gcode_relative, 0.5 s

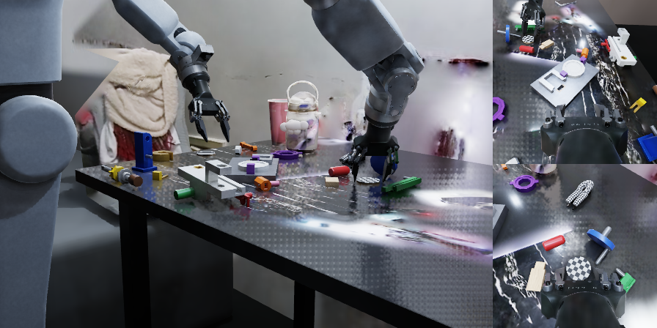R 675 -265 10, 33 40 -86, 78 -63 0, 60. L 507 80 72, -13 -66 -74, -99 9 9, 61. Camera -278 -1018 304, 61 76 -22, 78 -62 0

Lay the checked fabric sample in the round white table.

T1 G91 G1 X-0.9 Y0.1 Z1.9 A0.1 B0.0 C0.3 S19.7
T2 G91 G1 X0.0 Y0.0 Z0.0 A0.0 B0.0 C0.0 S59.7
